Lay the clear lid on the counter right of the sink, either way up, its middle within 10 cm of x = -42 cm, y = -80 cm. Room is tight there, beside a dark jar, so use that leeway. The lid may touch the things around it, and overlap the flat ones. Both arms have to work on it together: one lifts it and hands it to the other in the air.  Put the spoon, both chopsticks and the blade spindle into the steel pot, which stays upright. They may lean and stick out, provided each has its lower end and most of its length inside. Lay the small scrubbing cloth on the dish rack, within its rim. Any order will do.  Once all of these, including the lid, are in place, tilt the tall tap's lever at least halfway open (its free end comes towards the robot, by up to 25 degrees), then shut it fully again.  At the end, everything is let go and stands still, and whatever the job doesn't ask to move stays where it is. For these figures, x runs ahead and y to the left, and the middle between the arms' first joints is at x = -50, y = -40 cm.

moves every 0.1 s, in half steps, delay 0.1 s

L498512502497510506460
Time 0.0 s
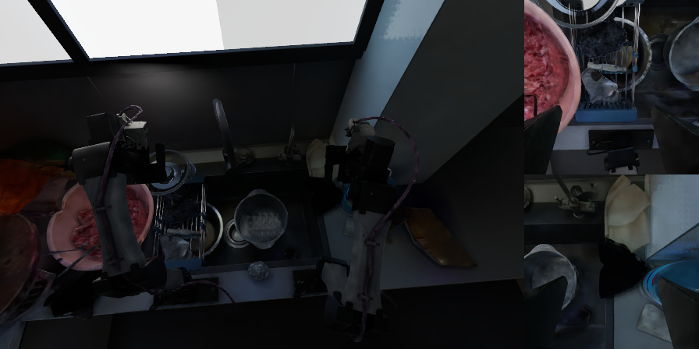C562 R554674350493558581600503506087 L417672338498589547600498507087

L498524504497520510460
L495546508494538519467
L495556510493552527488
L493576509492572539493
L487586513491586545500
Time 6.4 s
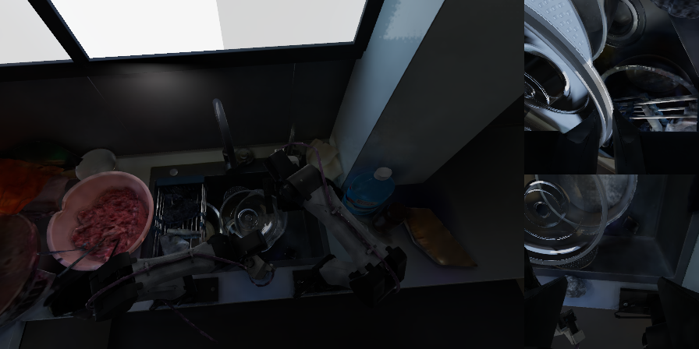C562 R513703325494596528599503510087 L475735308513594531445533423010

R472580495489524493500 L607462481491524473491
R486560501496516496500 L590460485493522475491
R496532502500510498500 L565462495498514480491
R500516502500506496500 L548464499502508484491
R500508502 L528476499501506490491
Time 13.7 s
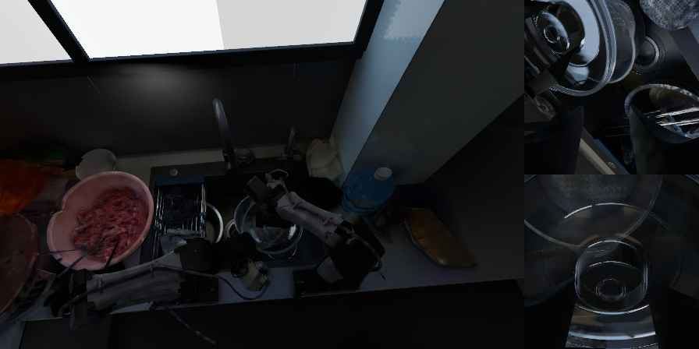C562 R505736323502597522600499496065 L478714302541586530447549431044

R533442514514522505490 L348546530487450513500
R542418521521534508490 L357568523482452516500
R559394528529550513490 L372578515478454514500
R573382530535560514490 L382584510476458514500
R594374522539574514490 L389592504475460507500
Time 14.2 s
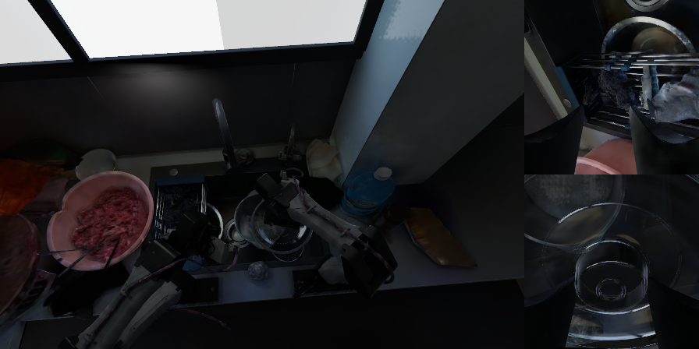C562 R515726322508597525597498476065 L446714313523585547482551416044

R609370516541582514490 L395598507476460503500
R622374503541592516490 L401614508474464497500
R627378495543596517490 L407628506471468493500
R631390482539602516490 L432630497467478488500
R629400475537604516490 L459626490467488485500
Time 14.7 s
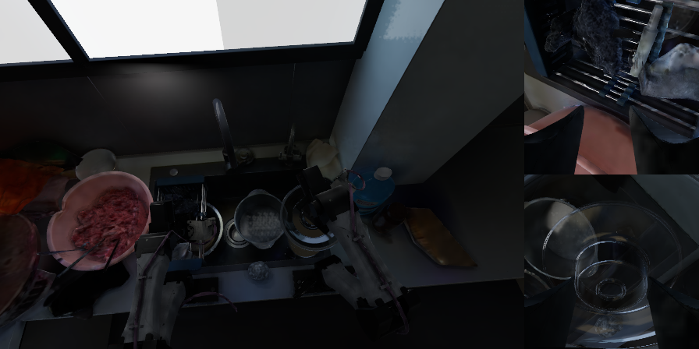C562 R540704320521592535565513425065 L420728322502588548512548413044

R622422467529600511490 L490606483472496483500
R611442459523592508490 L506590477474500483500
R597464454515580508490 L519566470478502484500
R590478449514574505490 L520556464479500486500
R582492442510566505490 L520546464483500486500
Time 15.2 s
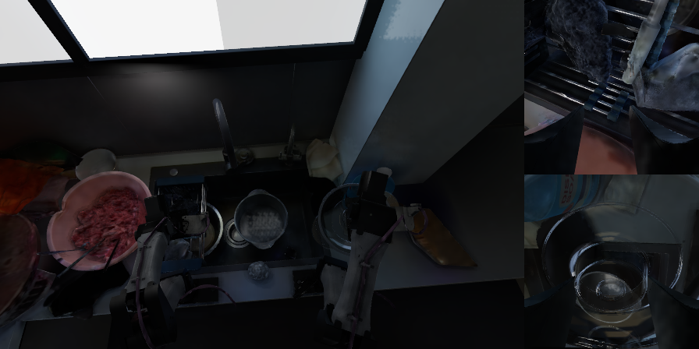C562 R566694312539589522495527404065 L414739326502591541516540410044

R581500438506560503490 L520546464483500486500
R586520433504558504490 L520546464483500486500
R587540423499558508490 L520544464483498488500
R583574420495554514490 L518544464483498488500
R580596428494548517490 L518544464483498488500
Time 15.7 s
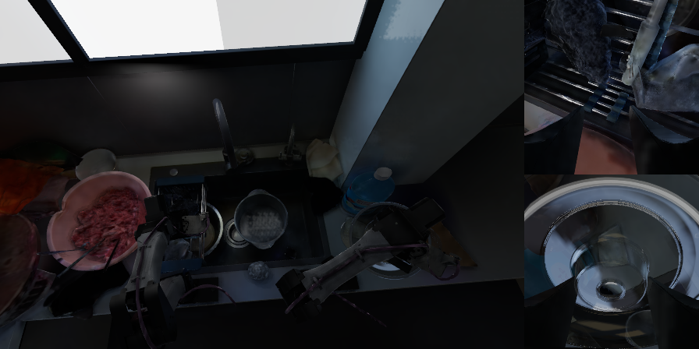C562 R588697296545590500442529424065 L414739326503591540516539409044

R562608444494536517490 L518544464483498488500
R547610457494528515490 L518544464483498488500
R527594471497518512490 L518544464483498488500
R519582476495514508490 L515534469487498489500
R508562485497508506490 L510520479493498491500
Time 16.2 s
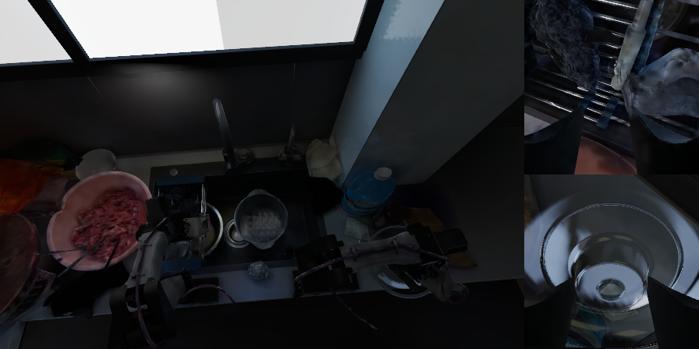C562 R602719287532594486421518441065 L415743323505593536516535408044

R501548490498506504490 L507510489496498496500
R497526492 L507508491
R497512494 L505508490
R497504494 L505506490
R497502494 L505506492
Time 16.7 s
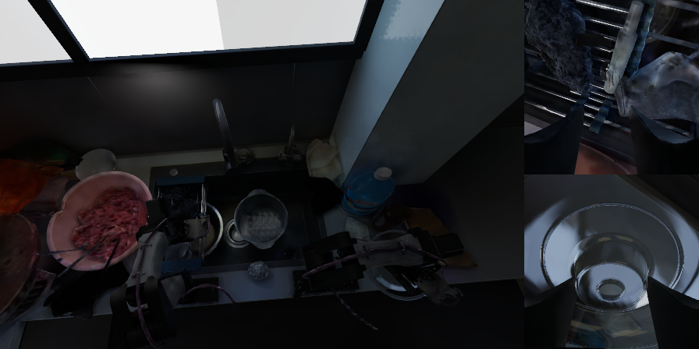C562 R603727287529594484419515444065 L416744322507593535517534407044

R497502494 L505506492
R497502494 L505506492
R497502494 L505506492
R497502494 L505506492
R497500494 L505506492
R498498496 L505504494
R500496498 L502502496
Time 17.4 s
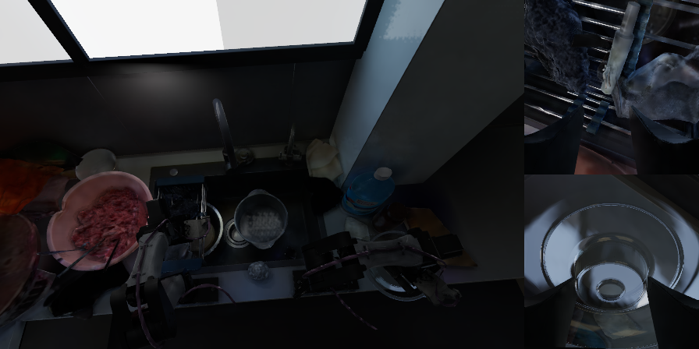C562 R603727286528595484418515445065 L416744321507594534518533407044

R500496498
R500496498
R500496498
R500496498
R500496498
R500496498
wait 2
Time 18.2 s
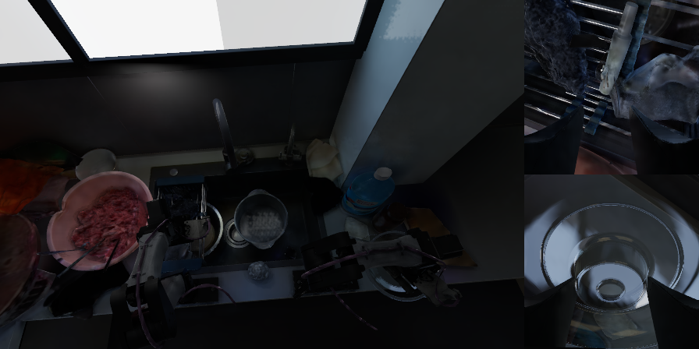C562 R603727286529594484418515444065 L416745321507594534518532407044

hold
hold
R502516504 L506514505497502494500
R503532508498500500490 L513530507493504489500
R499546512 L513548511489506489500
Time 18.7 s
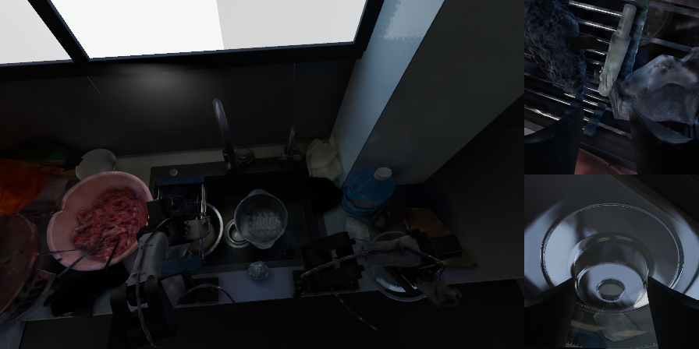C562 R604728286531594484419517444065 L417746321509594533518531407044

R495552514495502506490 L509556513487504491500
R493552513497502508490 L505558511487504493500
R493548511497504506490 L503558508486504495500
R495538510498504504490 L503550510490502497500
R493532509497504506490 L501550506490502497500
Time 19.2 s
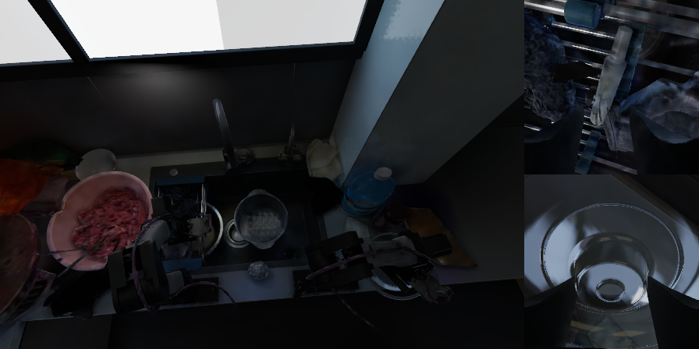C562 R604737287531593482420516442065 L418755323514595526519523405044

R500500500500500500490 L500500500500500500500
R500500500 L500500500
L497504514
L499506506
L500498504
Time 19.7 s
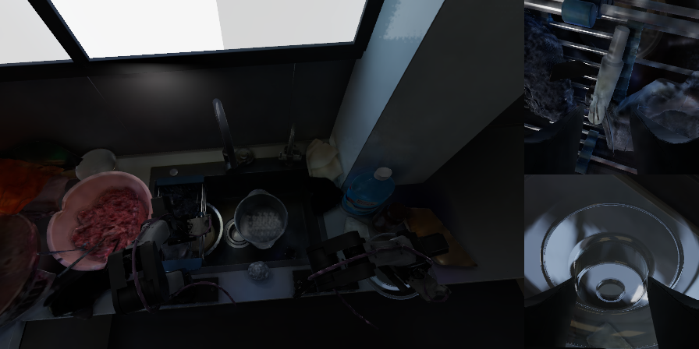C562 R604738288531593482420515442065 L418755323514596526520523405044

L497498508
L497498508
L497498508
L497498508
L497498508
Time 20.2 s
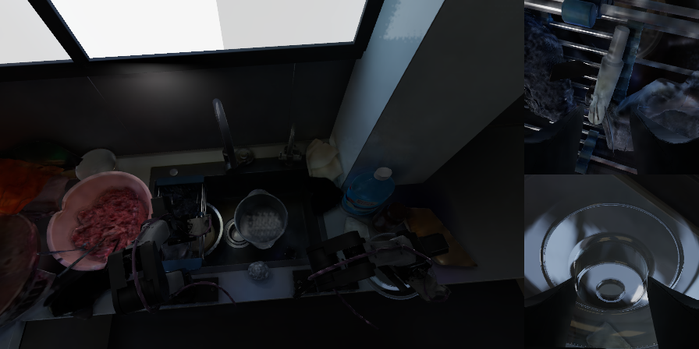C562 R604738288531593482420515442065 L418755323514596526520523405044

L497498508
L499498508
R498504504500502502490 L501498512502502500493
R495510506500502504490 L505496515504504500493
R495512506499504506490 L503502514
R493514507499504506490 L503506514
R495512506499504506490 L502518516498502500500
R498508504 L502528516
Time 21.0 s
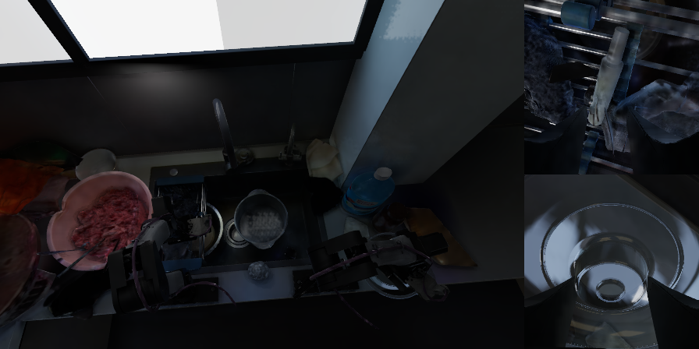C562 R603739288530594482420514442065 L418755323514596525519523405038

R498508502 L502536518496504498500
R498506504 L502542520
R498506502 L504548523
R500506502 L504554523498504498500
R500500500500500500490 L500500500500500500500
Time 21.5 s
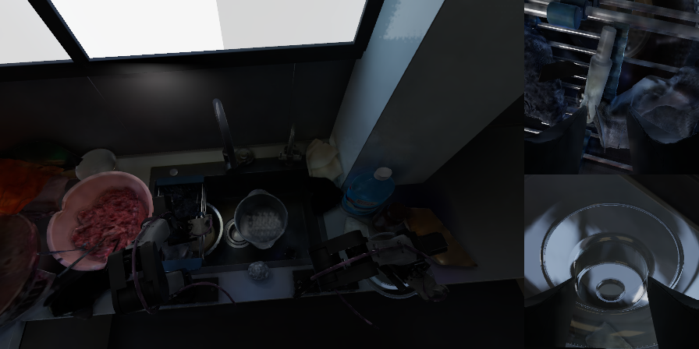C562 R603739289529594482419514443065 L418754323514596524520521404037

L500500500500500500500
L502496484
L501496488
L499496494
hold
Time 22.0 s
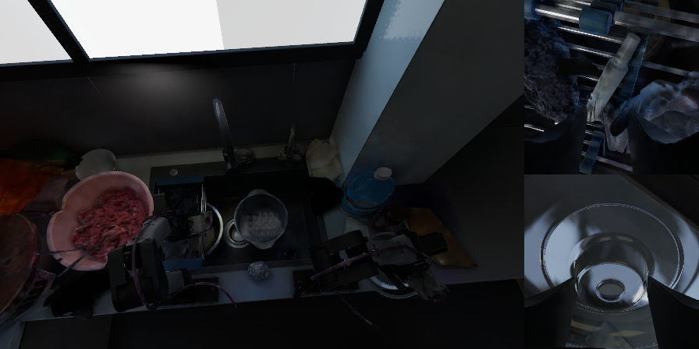C562 R603740289529594482419514443065 L418754325514596525520522405037

hold
L498504498
L498510498498502500500
L499508494
L499506492496502500500
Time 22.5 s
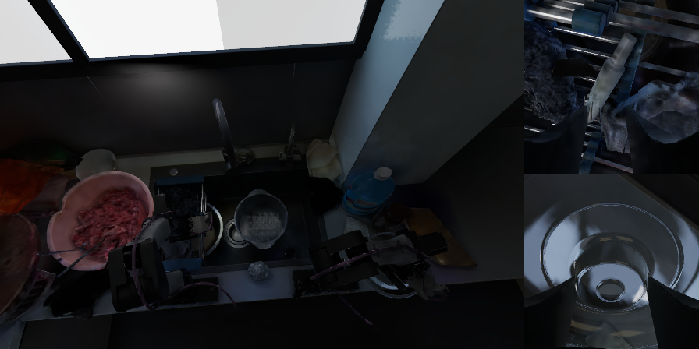C562 R603740289529594482419514443065 L419755324514596525520522404037

L497506488494502499500
L497506486494502497500
L497502490
L499498494
L498482498504500502500
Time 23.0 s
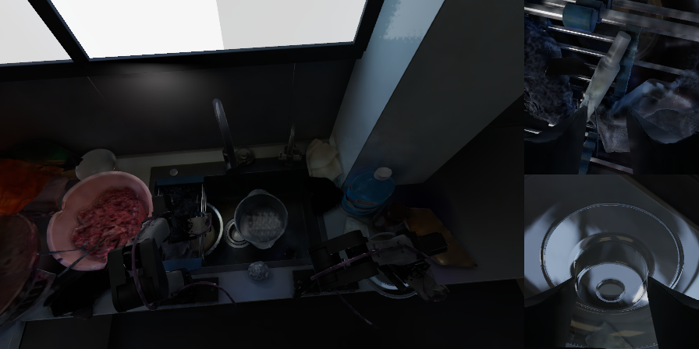C562 R603740288529594482419514443065 L418755323515596523519520404037

L498464504510500505500
L497464514514500505500
L494474519514498505500
L494488515508510505500
L495494512505520507500
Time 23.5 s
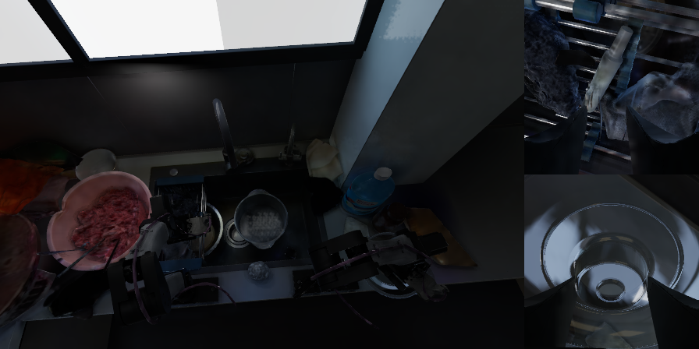C562 R603740288529594482419514443065 L418751323514595527519524405037

L495496512505520507500
L497496510504516504500
L497496508504508502500
L495498508
L495498506
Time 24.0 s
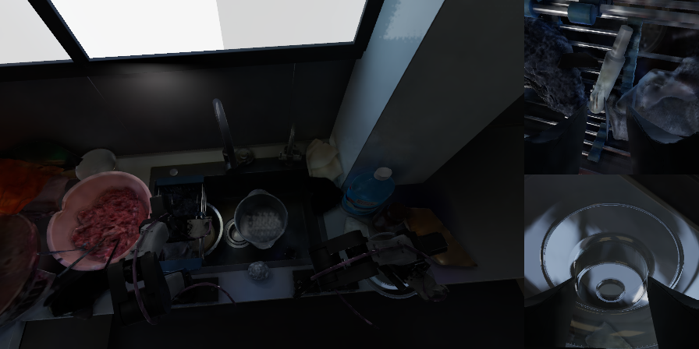C562 R603740288529594482419514443065 L418750323514595527510526404037

L495498506
L495498506
L495498506
L495498506
L497498506
L497498506
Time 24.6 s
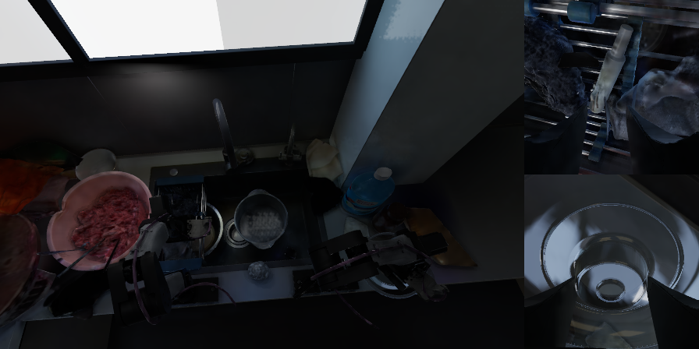C562 R603740289529594482419514443065 L418750324515595527510526404037

L498498504
L498498504
L498498504
L506498503498504496495
L514500501497510492495
L528496503494516483500
L538494506492520477500
L536486518497520476500
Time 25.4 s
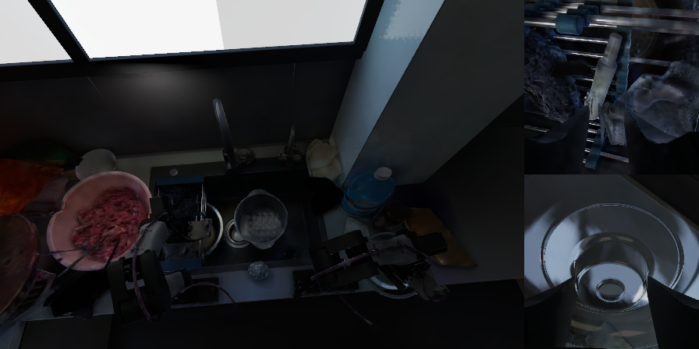C562 R603740289529594482419514443065 L421751322521595523506522403033

L536480524499520476500
L530480523502516480500
L524482525504514482500
L514486520503510488500
L506490517503506494500
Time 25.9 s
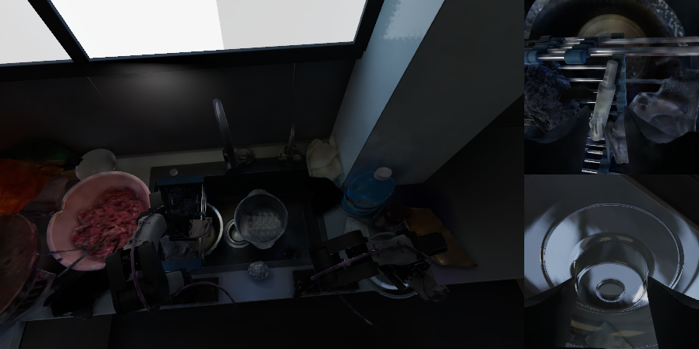C562 R603740289529594482419514443065 L427749323535592517499519402033

L505496509500504496500
L504502498498502498500
L504502498
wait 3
L504502498
hold
hold
L506522497492500497500
L511542493484502496500
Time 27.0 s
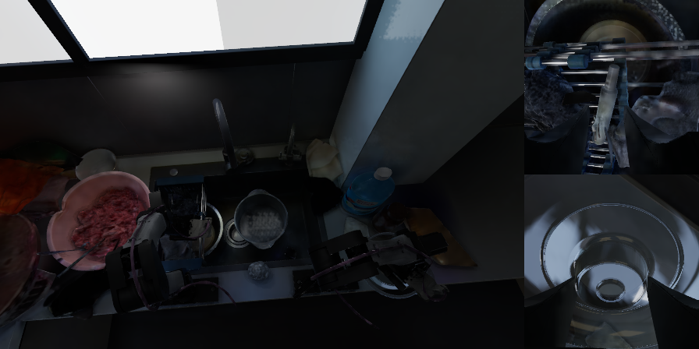C562 R603740289529594482419514443065 L428750323537591516498518402033

L509552493484502496500
L508552497486502497500
L506544497490500499500
L509542495490500499500
L505534492490500499500
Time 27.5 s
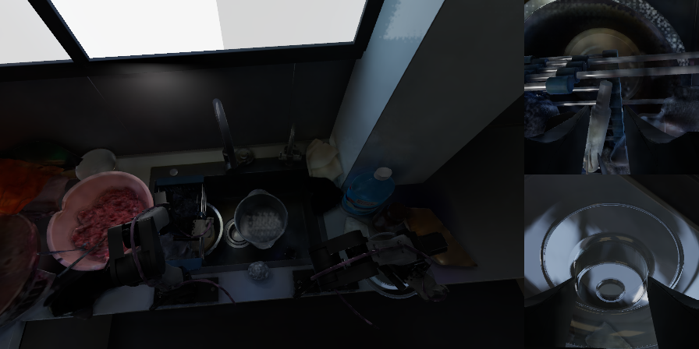C562 R603740289529594482419514443065 L429759323540591509497511401033

L505534488490500499500
L505526488492500499500
L503520486492500501500
L499510488496500504500
L495504491498502504500
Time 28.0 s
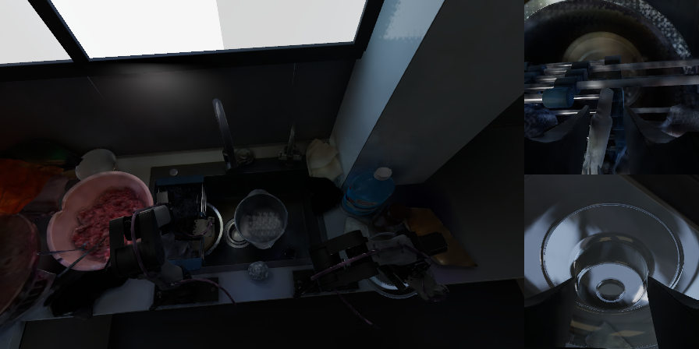C562 R603740289529594482419514443065 L429761324541591508497510401033

L497504494
L497504494
L496504496
L494504495
L494504495
L494504495
L496504496
L496504496
L496504496
L494504495
L494504495
L496504496
L496504496
L494504495500502504468
L494504495500504504468
L496504496500502504474
L496504496500502504474
L496504496500502504474
L496504496
L494492497502500504490
L494478497505500507490
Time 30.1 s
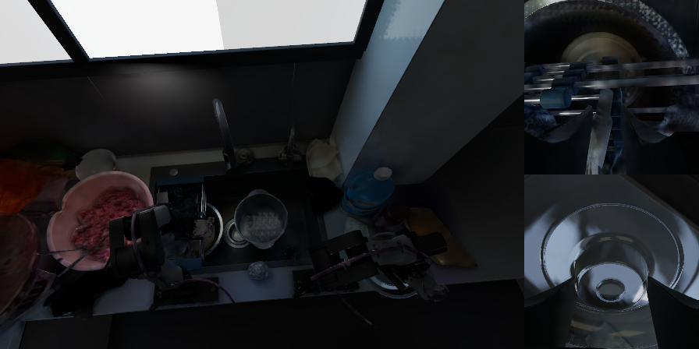C562 R603740289529594482419514443065 L430761323541591507497510401027

L492456501511498507490
L491440505515496510490
L489428509521494510490
L489422509525492511490
L491432507521492508490
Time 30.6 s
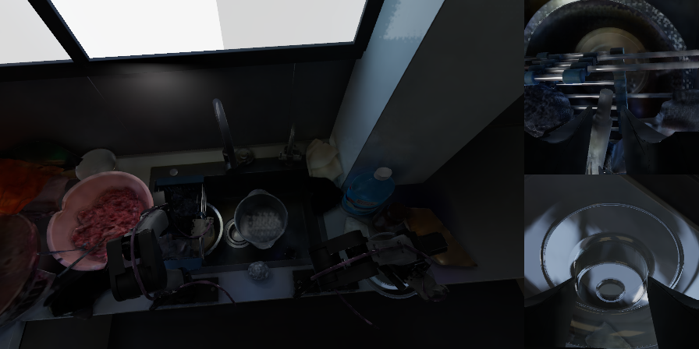C562 R603740289529594482419514443065 L429751324539591516497518402027

L492446503517492508490
L494472501508494505490
L492484503506494505490
L492492501502494502490
L494492501
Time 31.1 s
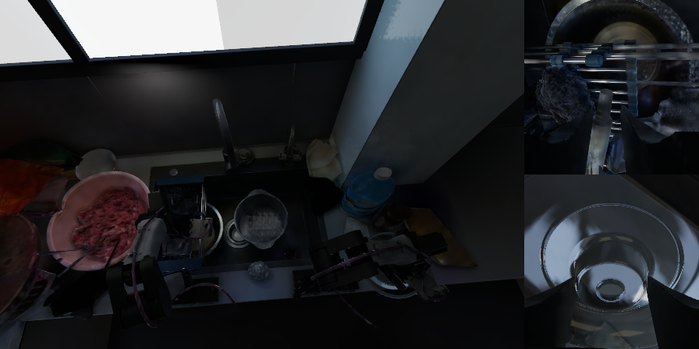C562 R603740289529594482419514443065 L429744324537590524498526404027

L494492501
L494492501502496502490
L494492501
L494492503504496502490
L492492503504496502490
L494492503504496502490
L494492503
L494492503
L494492501
L494508501498498502490
L496522502492500501490
L496544498484500498490
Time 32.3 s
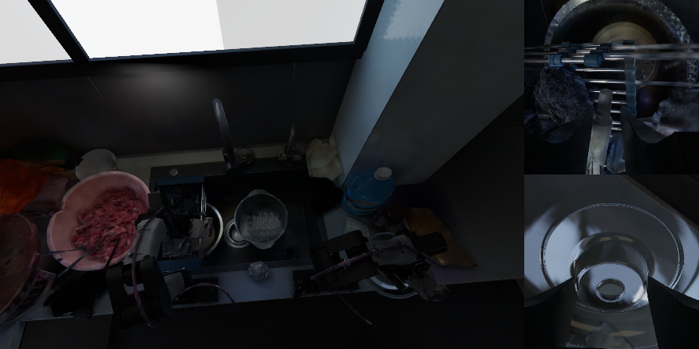C562 R603740289529594482419514443065 L429745324537590522498525403027

L498556498482504498490
L498556498484504500490
L498550498488506501490
L501548492486502499490
L504548480482500496490
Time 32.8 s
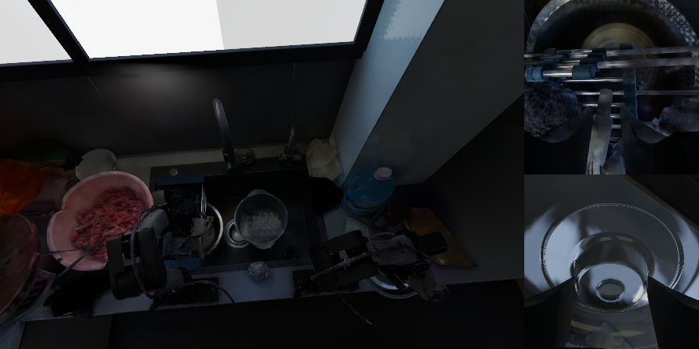C562 R603740289529594482419514443065 L428755327538591516494520402027

L507544471478496496490
L509540469478496496490
L510532467480494496490
L510528465482494496490
L510522467483492494490
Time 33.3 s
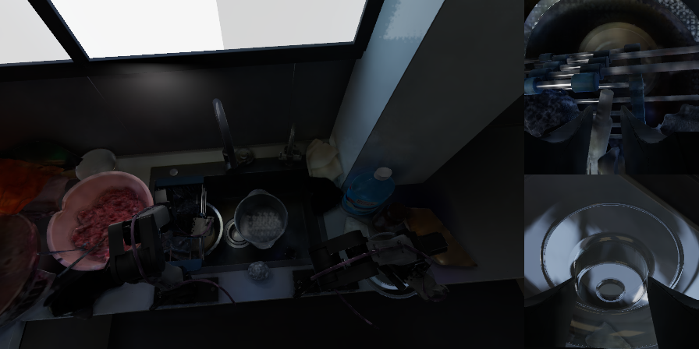C562 R603740289529594482419514443065 L428759327538592513492517402027

L510522467483494494490
L510522467485494494490
L512522467485494494490
L512520467485494494490
L512520467485494494490
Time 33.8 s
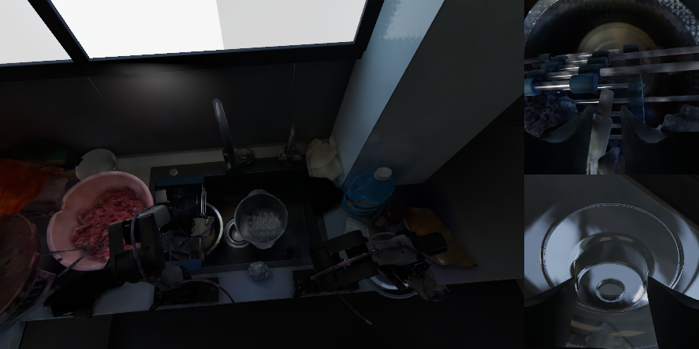C562 R603740289529594482419514443065 L428759327538592512492517402027

L512520467485494494490
L511520469484494496490
L511518469484494496490
L509518469486494497490
L509518469486494497490
L509518469486494497490
L509518469486494497490
L509518469486494495490
L509516471486494497490
L509516471486494497490
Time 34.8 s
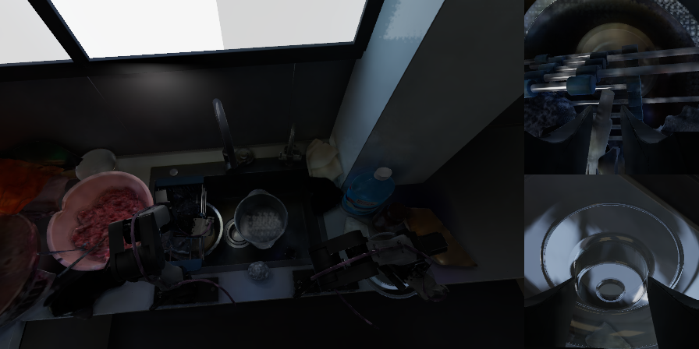C562 R603740289529594482419514443065 L428759327538592512493516402027

L509516471486494497490
L509516471486494497490
L509516471486494497490
L509516471486494497490
L509516471486494497490
L509516471486494497490
L509516471486494495490
L509516471486494497490
L509504475488490497490
L508492479492488497490
L508480483494484497490
L507472487496482498490
L509478487496480498490
L511484489496480498490
L513488487494478497490
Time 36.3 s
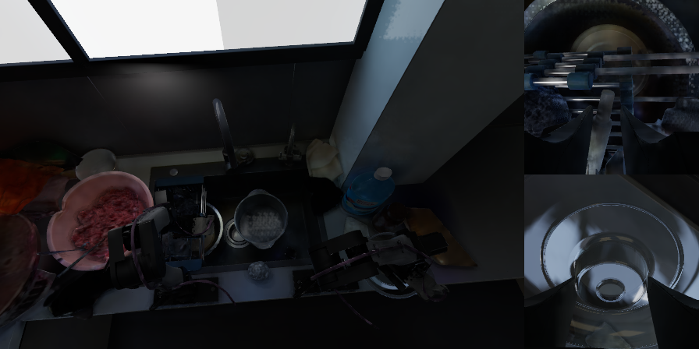C562 R603740289529594482419514443065 L429757324538592512501512401026

L513486495498478498490
L508498497496484498490
L502512498496490498490
L500518498494496497490
L500522496494498497490
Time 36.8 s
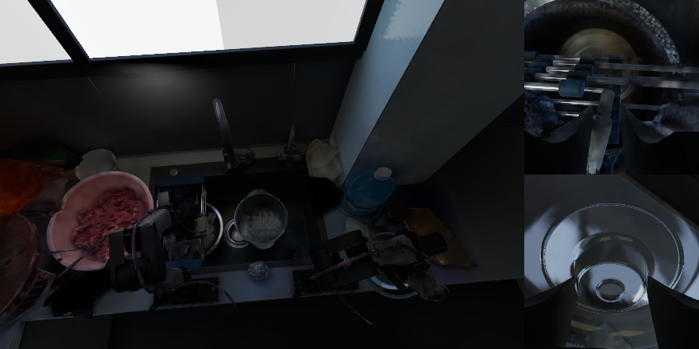C562 R603740289529594482419514443065 L430758322538592511509508401026

L500514496
L503510494
L505506492
L505506492
L505506492
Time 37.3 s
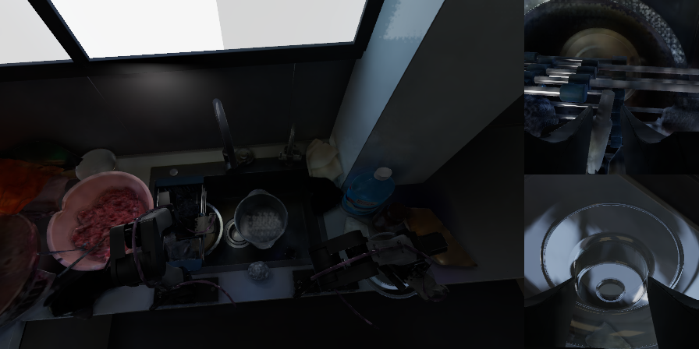C562 R603740289529594482419514443065 L430759323538592512509509401026

L505506492
L505506492
L505506492
L503504492
L503504492
L505504492
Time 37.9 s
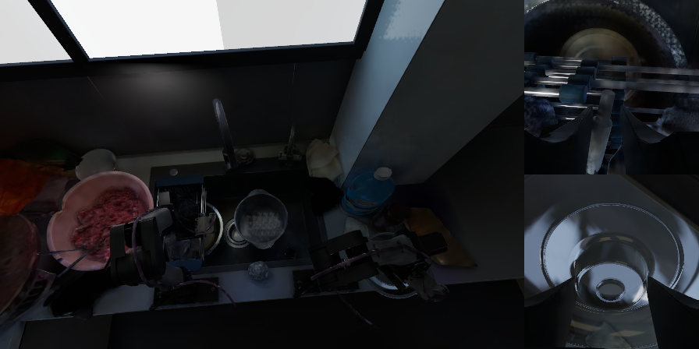C562 R603740289529594482419514443065 L430759323538592511509509401026

L505502492
L505502492
L503502492
L503502492
L503504494498502498490
L500506498502508500490
L498508498504510500490
L498506500504512500490
L498506498502508500490
L498504498
hold
